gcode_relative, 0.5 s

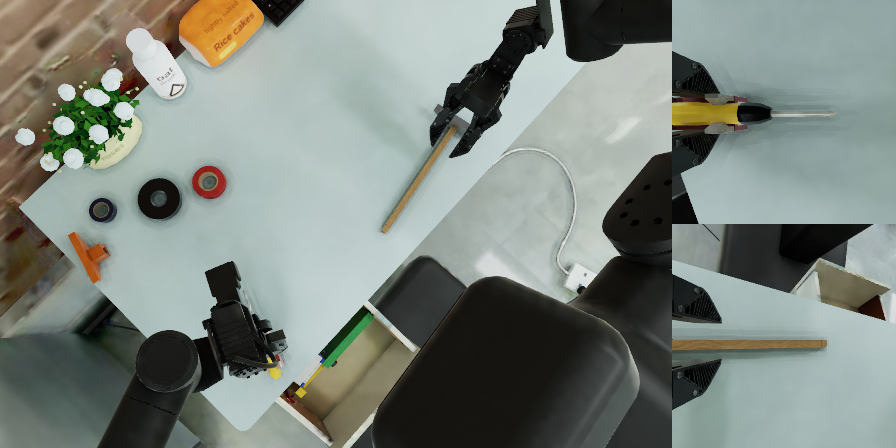R 266 -334 76, -8 52 -85, 99 15 1, 34. L 243 156 29, -14 5 -99, -40 -92 1, 30. Camera 199 22 998, 11 -12 -99, -73 -69 0

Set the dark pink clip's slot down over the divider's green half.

T1 G91 G1 X0.0 Y0.0 Z0.0 A0.0 B0.0 C0.0 S34.0
T2 G91 G1 X-32.8 Y3.6 Z29.1 A-3.4 B-0.7 C18.5 S0.0
